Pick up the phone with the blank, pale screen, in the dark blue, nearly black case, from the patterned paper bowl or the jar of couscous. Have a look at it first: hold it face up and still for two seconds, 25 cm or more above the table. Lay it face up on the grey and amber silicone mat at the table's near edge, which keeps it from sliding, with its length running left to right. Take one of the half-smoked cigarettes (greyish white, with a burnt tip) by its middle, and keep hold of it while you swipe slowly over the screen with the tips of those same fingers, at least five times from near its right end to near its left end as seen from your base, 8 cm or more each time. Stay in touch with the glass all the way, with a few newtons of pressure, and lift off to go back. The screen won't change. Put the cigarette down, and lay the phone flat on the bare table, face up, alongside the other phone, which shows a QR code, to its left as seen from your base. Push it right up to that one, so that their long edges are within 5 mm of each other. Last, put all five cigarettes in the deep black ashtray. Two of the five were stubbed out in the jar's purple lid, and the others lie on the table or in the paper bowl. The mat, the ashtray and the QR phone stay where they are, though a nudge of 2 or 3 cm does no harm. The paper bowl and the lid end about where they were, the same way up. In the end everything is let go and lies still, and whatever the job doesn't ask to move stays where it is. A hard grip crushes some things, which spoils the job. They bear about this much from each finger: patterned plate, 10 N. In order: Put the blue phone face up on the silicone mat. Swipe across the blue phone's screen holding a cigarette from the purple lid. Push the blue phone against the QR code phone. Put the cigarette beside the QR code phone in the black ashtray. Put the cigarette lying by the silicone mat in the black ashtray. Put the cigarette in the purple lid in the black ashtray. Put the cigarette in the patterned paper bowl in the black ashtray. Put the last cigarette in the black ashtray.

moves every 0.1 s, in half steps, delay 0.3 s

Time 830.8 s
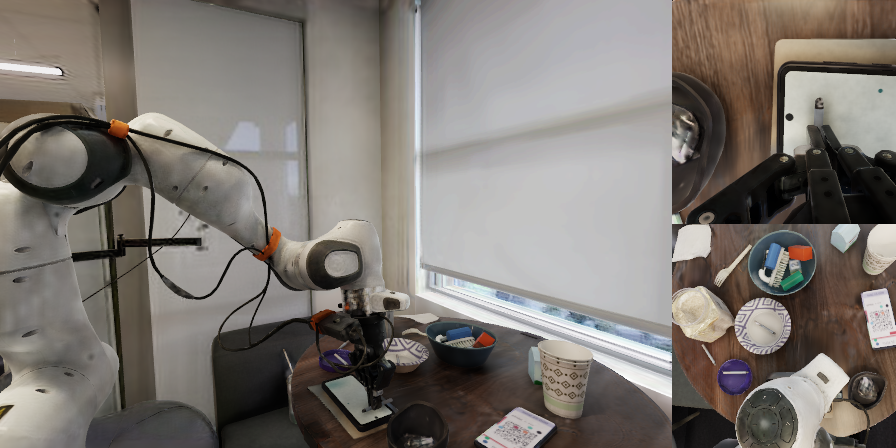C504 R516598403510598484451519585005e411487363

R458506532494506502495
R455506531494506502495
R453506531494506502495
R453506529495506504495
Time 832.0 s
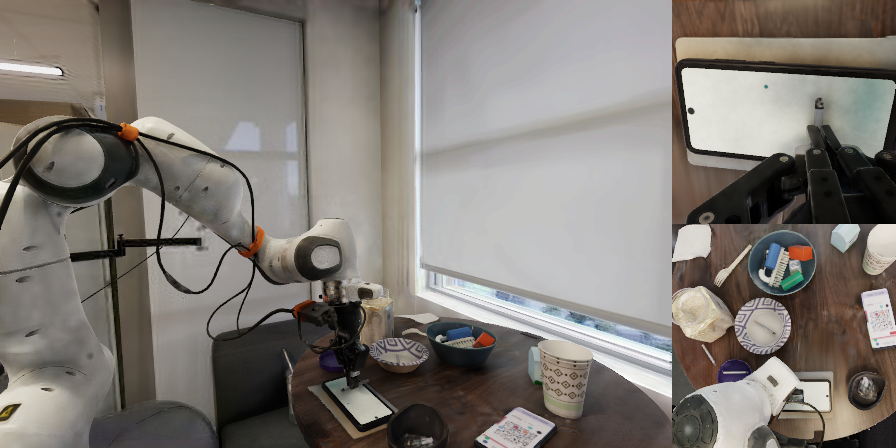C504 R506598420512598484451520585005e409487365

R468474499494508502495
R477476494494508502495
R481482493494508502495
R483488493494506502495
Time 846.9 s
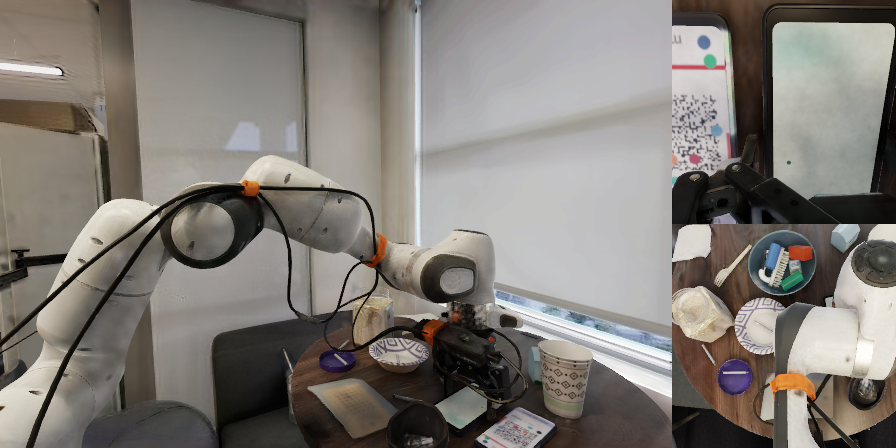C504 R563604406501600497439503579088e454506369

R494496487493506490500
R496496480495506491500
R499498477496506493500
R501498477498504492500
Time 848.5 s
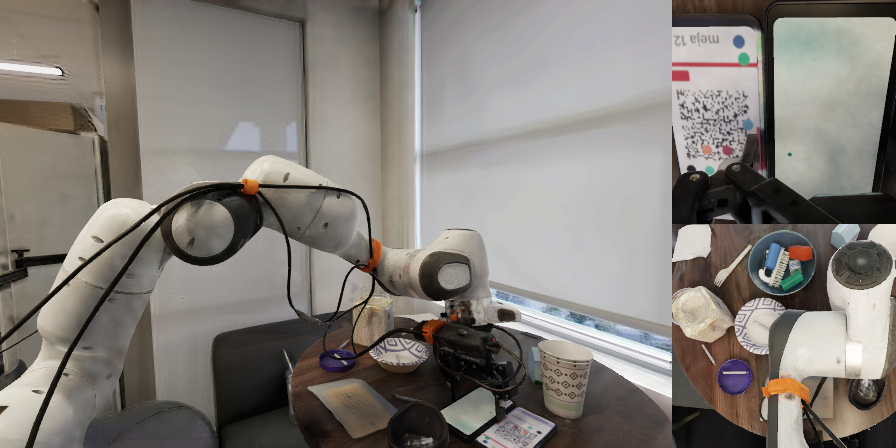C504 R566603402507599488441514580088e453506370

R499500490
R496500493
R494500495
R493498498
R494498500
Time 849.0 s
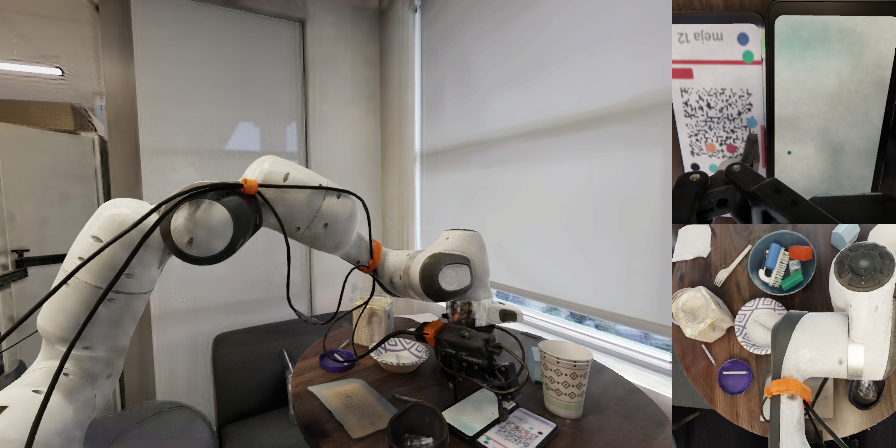C504 R567604401509599488441515579088e453506369

R496498501
R499498504
R499500504
R501500504
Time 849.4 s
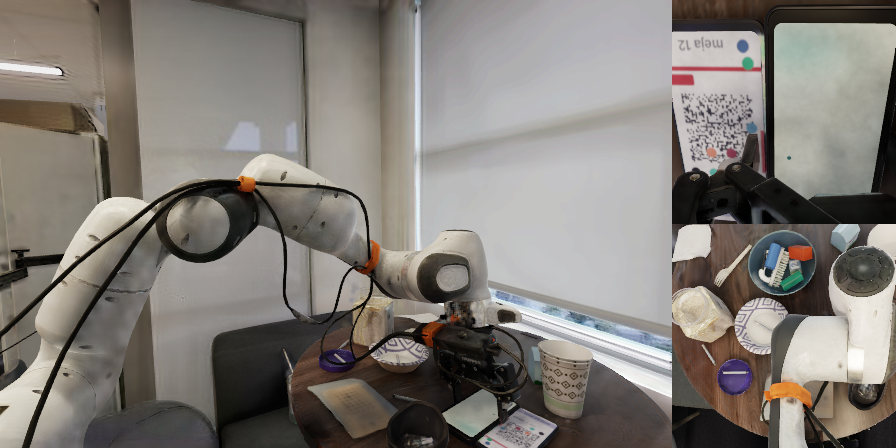C504 R566604400510599487441516579088e452505369

hold
hold
hold
R499498504
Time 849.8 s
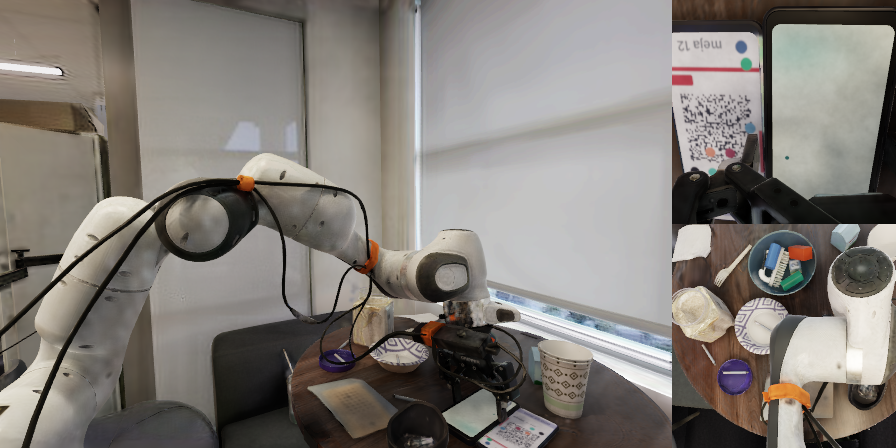C504 R566603401510599487441516579088e451505370

R497496509
R497480509
R498462507
R504420486501504502500
R509386468501508504500
R523384418507520508500
R537398377514530510500
R550440344519540513460
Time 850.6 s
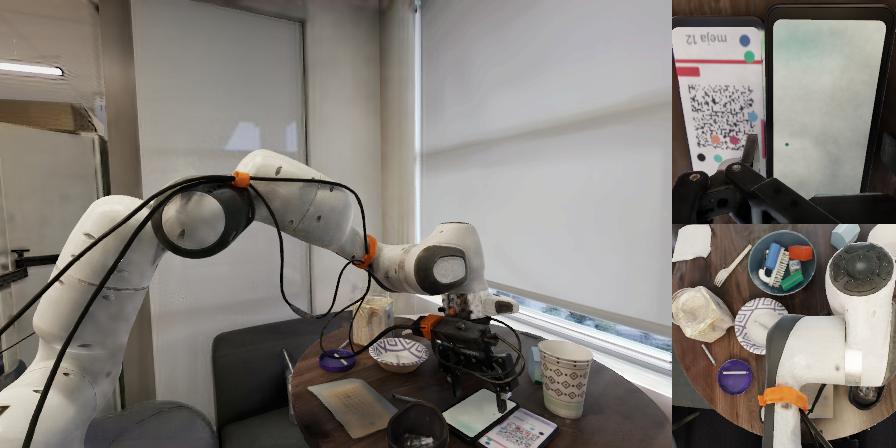C504 R567596400511598487442517579088e450503368

R559476331522544516460
R554528362522540516460
R550566399521534514460
R536582453516524512468
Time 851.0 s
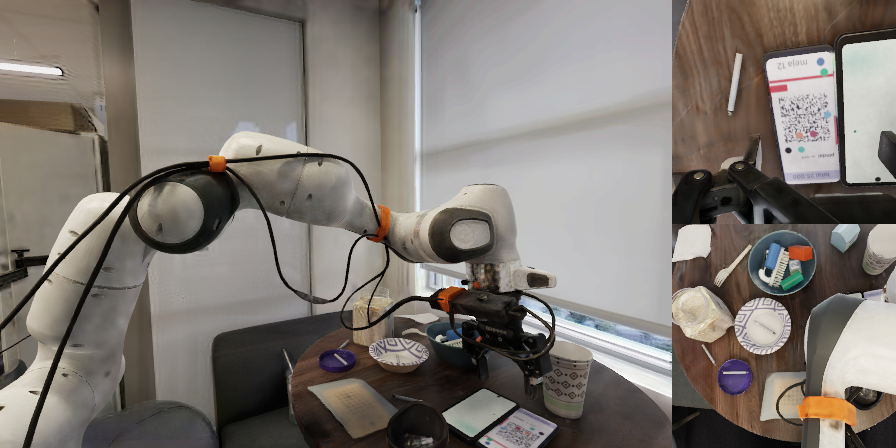C504 R572581378508599491457512590074e450503364

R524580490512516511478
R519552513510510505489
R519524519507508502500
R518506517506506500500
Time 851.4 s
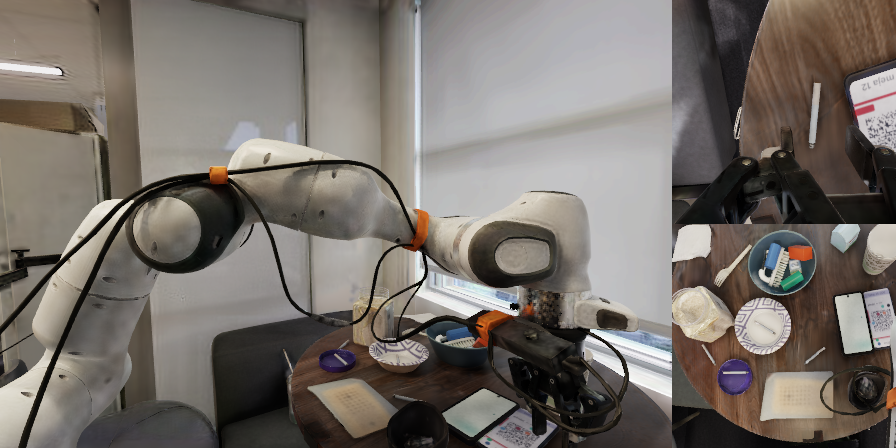C504 R576591362501600497470504595033e456507359

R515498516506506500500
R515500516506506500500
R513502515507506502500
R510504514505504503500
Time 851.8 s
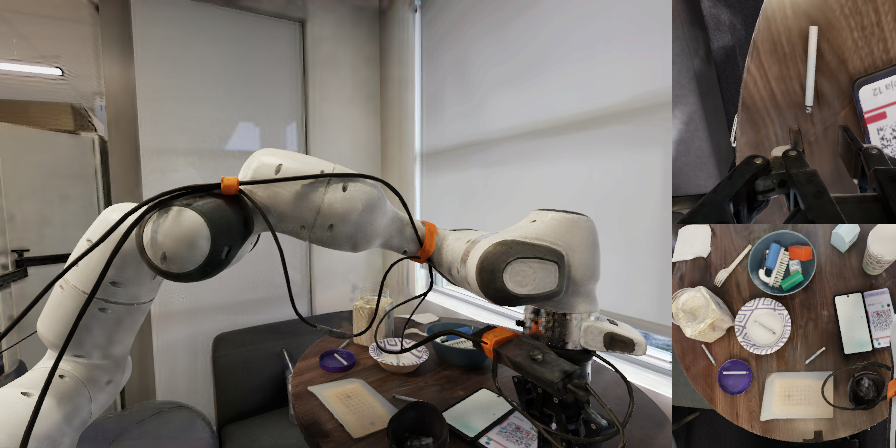C504 R577594363501600497471503596032e458509359

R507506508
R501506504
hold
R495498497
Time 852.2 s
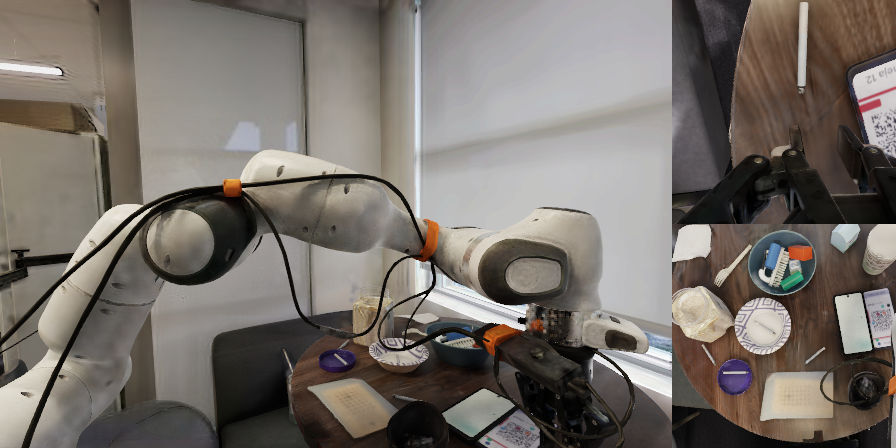C504 R579594365501600499473501596032e459510359

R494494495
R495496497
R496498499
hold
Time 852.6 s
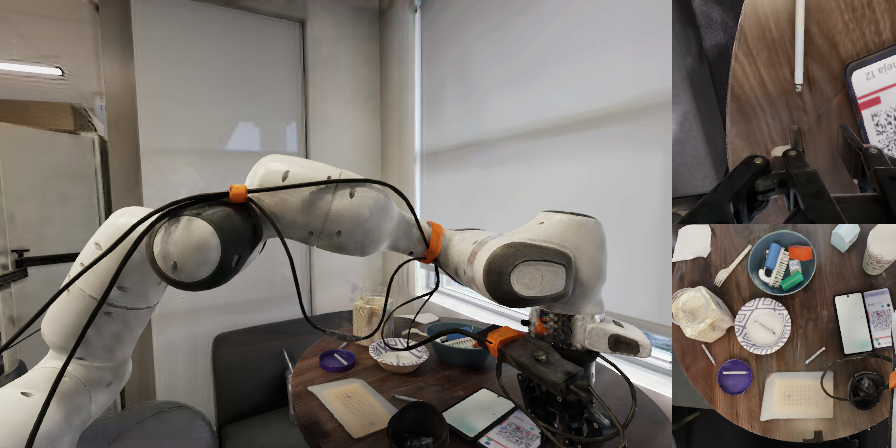C504 R579594365500600500473500596032e460511359

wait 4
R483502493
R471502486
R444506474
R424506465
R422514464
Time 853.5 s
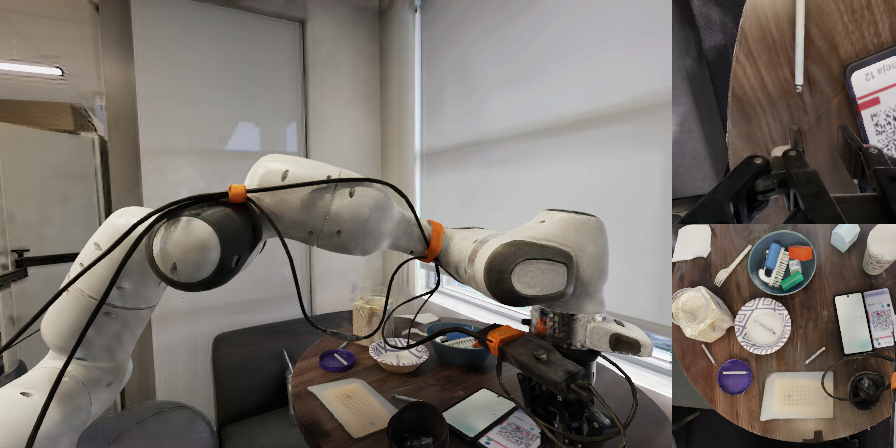C504 R578595365499600500473500596032e459510358

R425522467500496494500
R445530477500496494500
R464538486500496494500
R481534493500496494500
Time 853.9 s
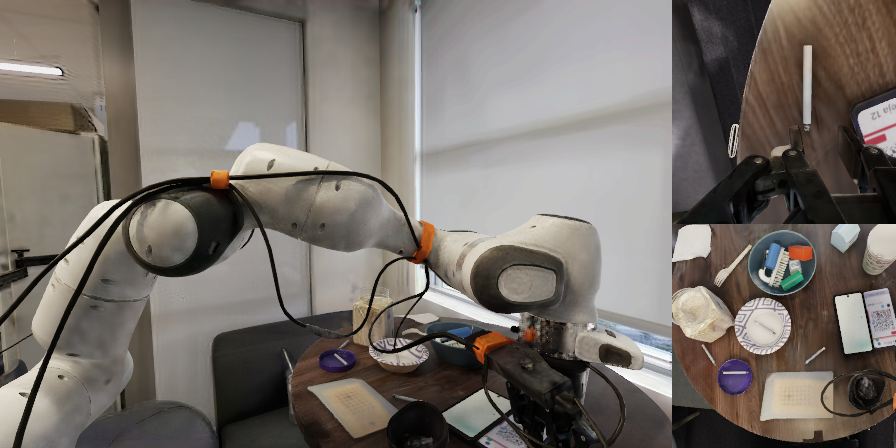C504 R570596361497600500475499597032e455507357

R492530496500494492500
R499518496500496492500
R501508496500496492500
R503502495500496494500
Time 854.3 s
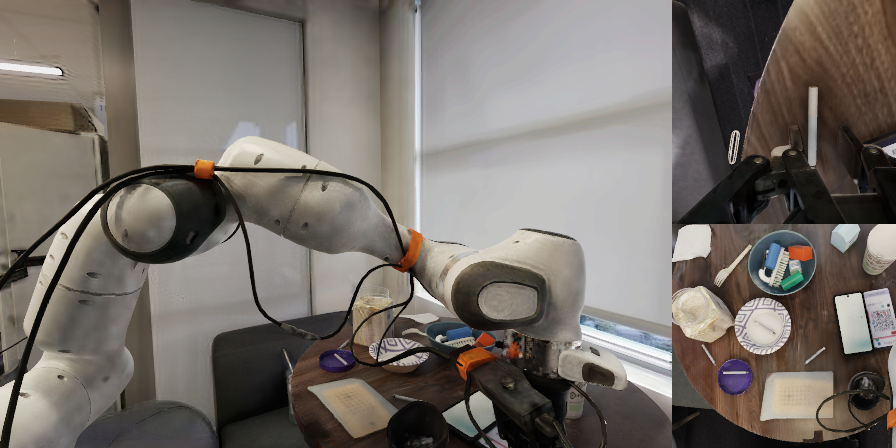C504 R565602359497600500475499597032e451503356

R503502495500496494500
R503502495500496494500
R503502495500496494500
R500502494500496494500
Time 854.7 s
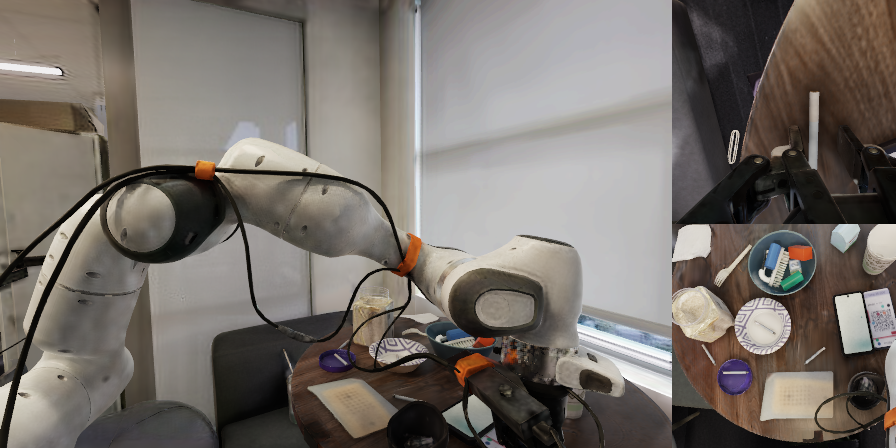C504 R565603359497600500475499597032e451503356

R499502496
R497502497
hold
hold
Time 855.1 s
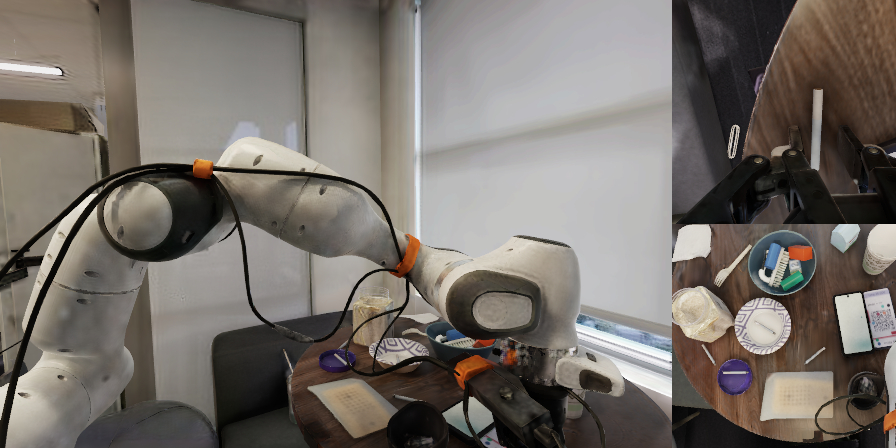C504 R565603359500600500473500596032e450503356

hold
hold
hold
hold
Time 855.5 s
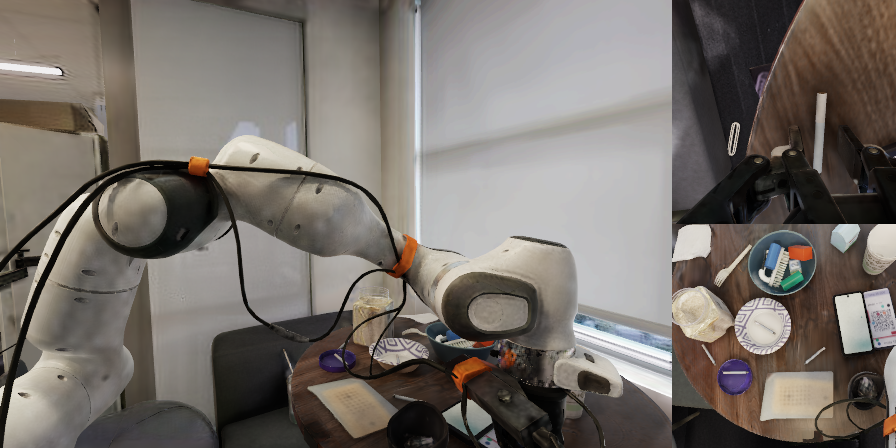C504 R565603358501600500473500596032e450502356

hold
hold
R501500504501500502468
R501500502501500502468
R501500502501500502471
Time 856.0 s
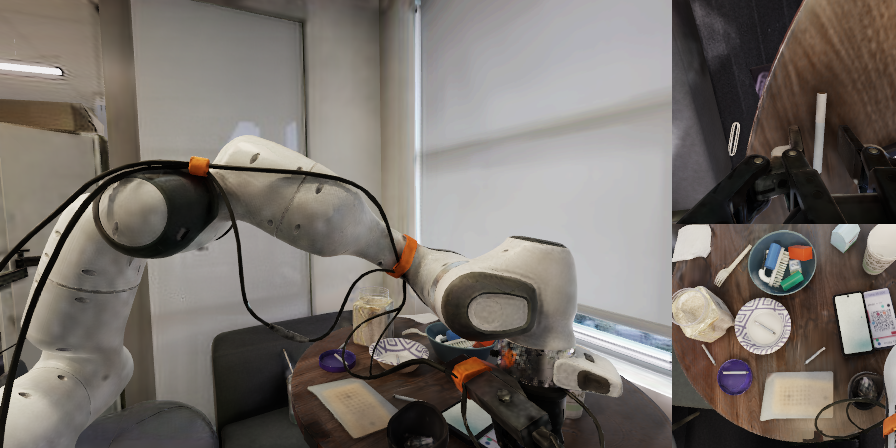C504 R565603358501600500473500596032e449502356

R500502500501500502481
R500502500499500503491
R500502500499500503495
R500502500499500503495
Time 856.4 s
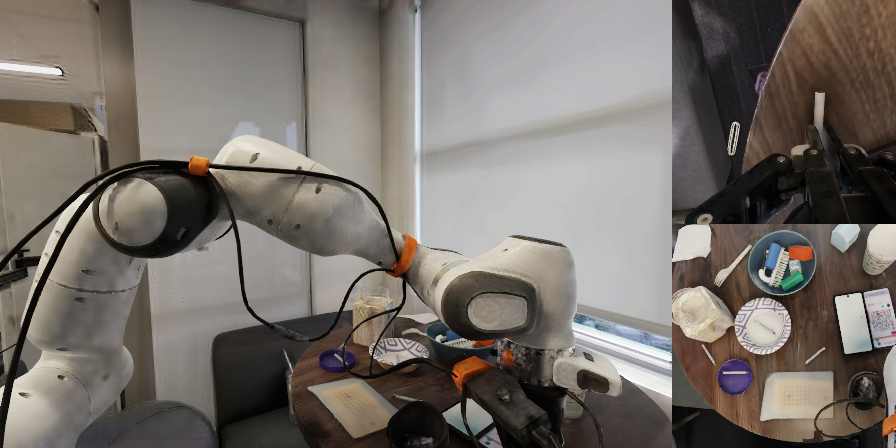C504 R565602358501600500473500596007e449502356

R500502500499500503495
hold
hold
hold
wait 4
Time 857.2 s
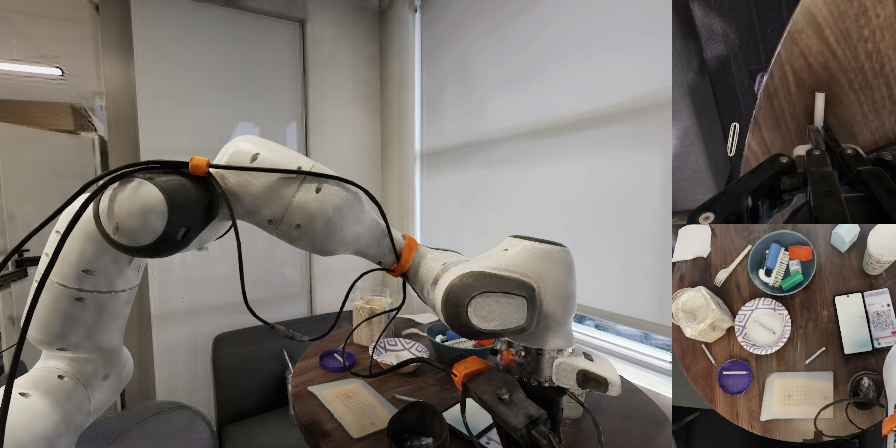C504 R564602359500600500472500596005e450502357

hold
R502486499
R502472499
R493428504
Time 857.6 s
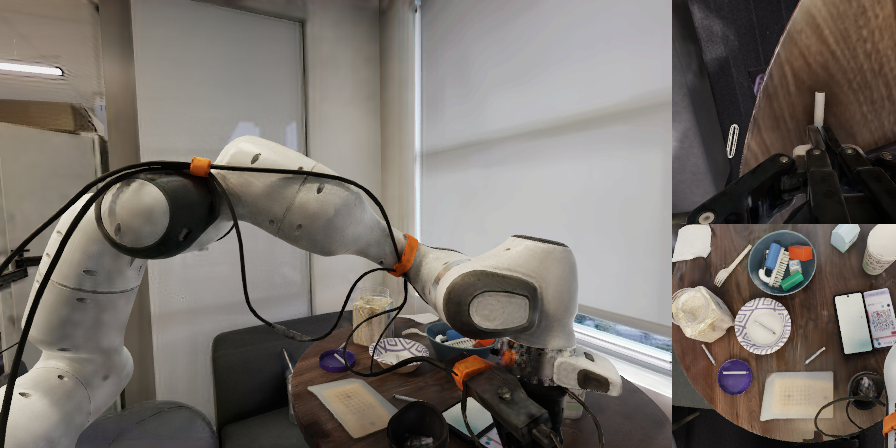C504 R564602359499600500472500596005e450502357

R483388507
R447370525499526496495
R409366543498550494495
R374400558498578494495
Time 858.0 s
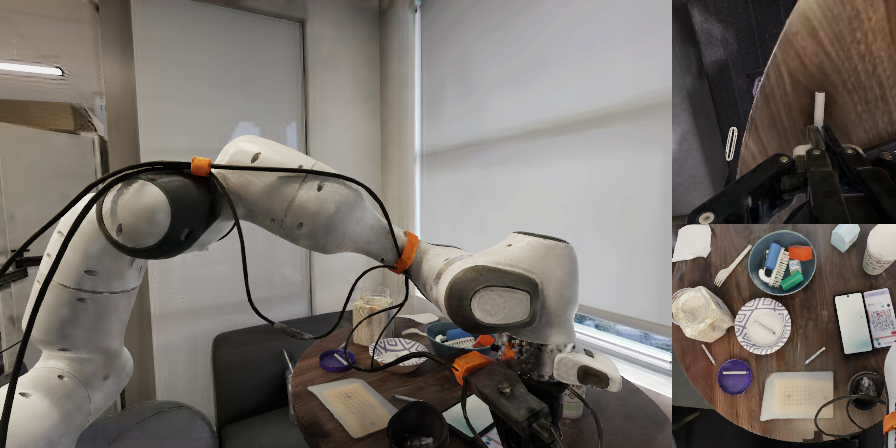C504 R564599360498600500472499596005e448501357

R349436566499594496495
R335468564499600496495
R334486560501602496495
R363512545500578494495
